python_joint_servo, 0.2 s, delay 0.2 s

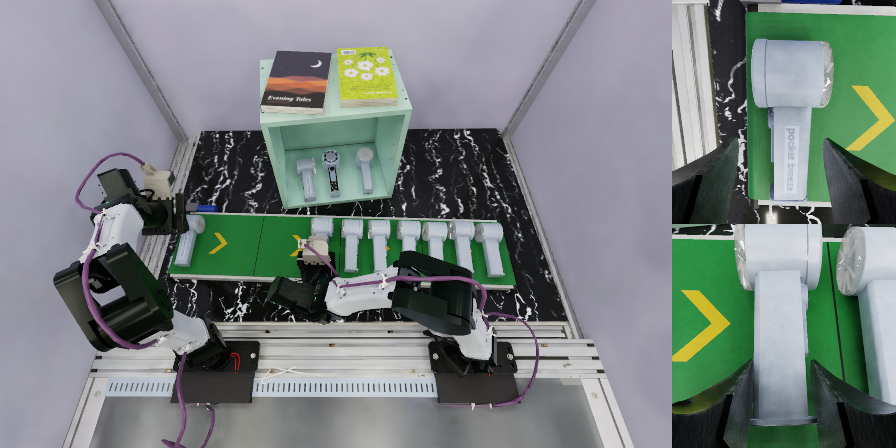R joints 76 119 69 -10 70 56, 244 61 61, 95 -6 -31, -5 -100 4, 37. L joints 30 85 58 -32 17 27, 310 452 109, 57 0 -82, -1 -100 -1, 57. Camera -117 8 853, 51 1 -86, 1 -100 -1
right.servo_j([1.324, 2.080, 1.199, -0.180, 1.216, 0.973])
right.gripper.move(0.037)
left.servo_j([0.521, 1.491, 1.007, -0.558, 0.290, 0.463])
left.gripper.move(0.057)

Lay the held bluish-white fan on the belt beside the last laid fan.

right.servo_j([1.314, 2.090, 1.176, -0.151, 1.206, 0.985])
right.gripper.move(0.000)
left.servo_j([0.515, 1.545, 0.859, -0.343, 0.296, 0.471])
left.gripper.move(0.058)
